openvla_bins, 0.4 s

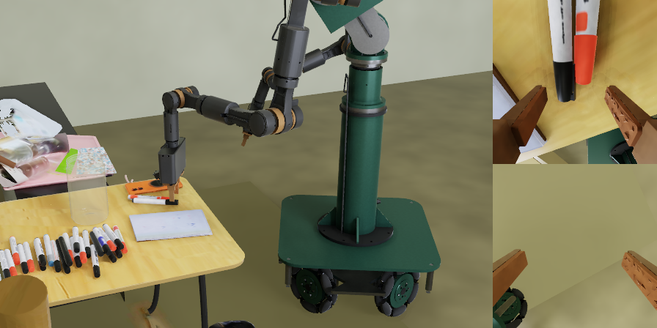R -5 -97 2690, -32 85 42, 11 -40 91, 72. L -208 85 2006, 0 93 37, 15 -37 92, 44. Base. Camera 887, 0 -92 -39

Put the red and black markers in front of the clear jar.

128 128 128 128 128 128 255 128 79 107 128 128 128 154 128 128 128
